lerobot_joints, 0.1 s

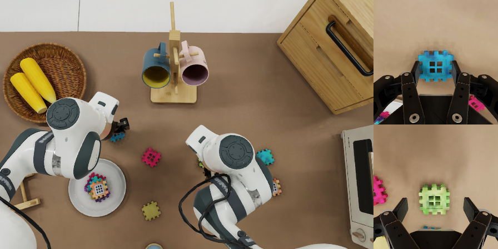R joints 15 18 15 -118 1 138 -62, 502 -61 48, -2 11 -99, 100 6 -1, 87. L joints -13 21 -3 -114 -4 136 -29, 594 236 39, 0 -6 -100, 31 -95 6, 52. Camera 487 4 911, 15 -1 -99, -2 -100 1
{"right_j1.pos": 15.1, "right_j2.pos": 17.8, "right_j3.pos": 15.4, "right_j4.pos": -118.0, "right_j5.pos": 1.3, "right_j6.pos": 137.5, "right_j7.pos": -62.1, "right_grip.pos": 99, "left_j1.pos": -13.0, "left_j2.pos": 20.8, "left_j3.pos": -3.3, "left_j4.pos": -113.7, "left_j5.pos": -4.2, "left_j6.pos": 136.0, "left_j7.pos": -29.4, "left_grip.pos": 59}

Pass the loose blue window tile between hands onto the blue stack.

{"right_j1.pos": 6.7, "right_j2.pos": 11.5, "right_j3.pos": 20.7, "right_j4.pos": -123.5, "right_j5.pos": 21.4, "right_j6.pos": 141.0, "right_j7.pos": -80.7, "right_grip.pos": 100, "left_j1.pos": -5.5, "left_j2.pos": 12.1, "left_j3.pos": -8.7, "left_j4.pos": -120.5, "left_j5.pos": -22.6, "left_j6.pos": 137.0, "left_j7.pos": -11.1, "left_grip.pos": 48}
